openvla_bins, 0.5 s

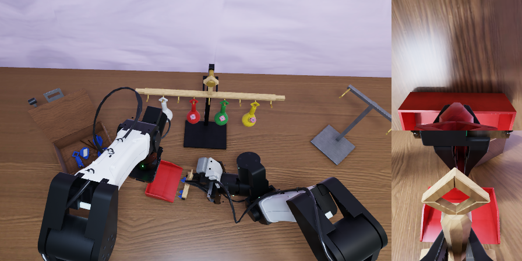R -16 137 797, -94 -5 33, 21 -86 47, 14. L -142 120 834, -12 45 88, 24 -85 47, 14. Camera 849, 2 -47 -88

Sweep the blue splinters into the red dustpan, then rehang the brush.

108 123 129 128 128 128 0 128 128 128 128 128 128 0
